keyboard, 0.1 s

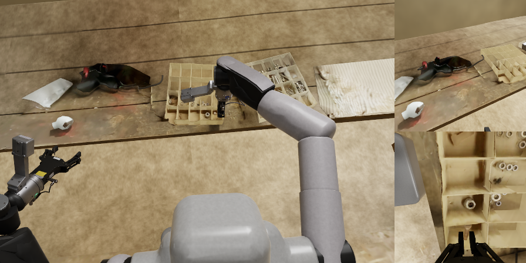R 71 1067 544, 1 100 1, 5 -1 100, 9. L -414 897 326, 25 57 79, 96 -1 -29, 70. Camera 1101, -1 92 40, 100 2 0

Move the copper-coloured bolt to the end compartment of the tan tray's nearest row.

R> f3 x9
